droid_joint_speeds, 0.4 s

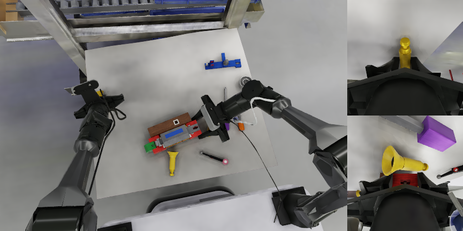R joints 16 113 -70 55 61 -116, 306 -35 22, -15 70 -70, -98 -20 1, 50. L joints -9 108 -64 42 19 -56, 466 277 21, 62 12 -77, -20 98 -1, 17. Camera 161 84 750, 27 -6 -96, -19 -98 1

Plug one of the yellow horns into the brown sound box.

[0.00, 0.00, 0.00, 0.00, 0.00, 0.00, 0.91, -0.04, -0.12, -0.09, -0.34, 0.17, 0.31, 1.00]
